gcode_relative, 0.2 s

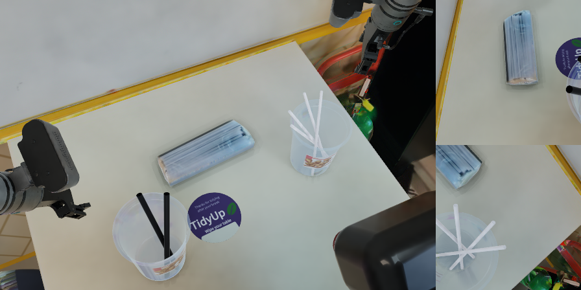R 475 -290 278, 26 -12 -96, 77 -57 28, 64. L 438 307 247, 34 -38 -86, -94 -6 -34, 64. Camera 7 233 973, 48 -22 -85, -41 -91 0

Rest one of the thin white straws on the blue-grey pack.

T1 G91 G1 X-16.6 Y4.8 Z11.0 A-2.1 B5.1 C2.7 S64.2
T2 G91 G1 X-17.3 Y-3.6 Z3.8 A3.4 B3.8 C-12.5 S64.2
